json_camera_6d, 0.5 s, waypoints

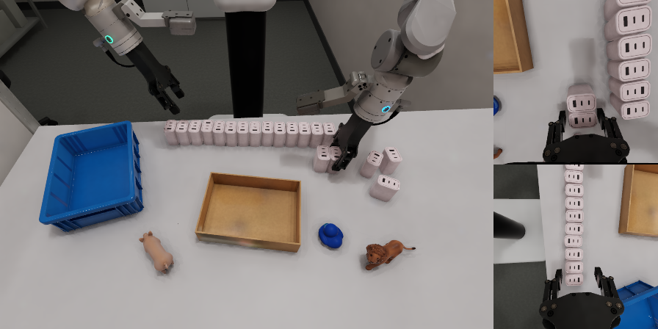R -161 -147 593, 44 60 66, 1 74 -68, 57. L 207 -19 600, -15 58 80, 12 -79 60, 55. Camera 510, -2 -61 -79
{"right": {"position": [-0.161, -0.147, 0.593], "rotation": [0.898, -0.303, -0.319, 0.008, 0.737, -0.676], "gripper": 0.057}, "left": {"position": [0.207, -0.019, 0.600], "rotation": [-0.980, -0.192, -0.048, 0.125, -0.789, 0.602], "gripper": 0.055}}

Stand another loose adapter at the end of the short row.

{"right": {"position": [-0.161, -0.147, 0.594], "rotation": [0.899, -0.303, -0.317, 0.009, 0.737, -0.676], "gripper": 0.058}, "left": {"position": [0.251, -0.055, 0.552], "rotation": [-0.973, -0.193, -0.129, 0.074, -0.786, 0.613], "gripper": 0.056}}
